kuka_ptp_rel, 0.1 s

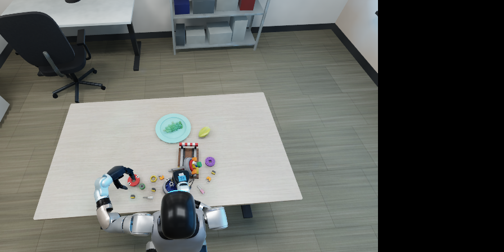R joints -22 -4 53 -5 -80 59 21, 250 22 55, -9 57 -82, 97 24 7, 21, tips -54 68 112, -50 95 119, -62 49 36. L joints -17 55 9 28 -2 -34 -51, 240 262 147, -34 -47 -81, 82 -57 -1, 46, tips 4 53 125, 5 109 132, 42 42 54. Camera -154 -32 1215, 56 -3 -83, -7 -100 -1

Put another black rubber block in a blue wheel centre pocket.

R: PTP_REL {A1 0.74, A2 -0.36, A3 0.57, A4 -0.77, A5 -0.61, A6 0.19, A7 0.34}
R: GRIP(4.3)
L: GRIP(51.2)
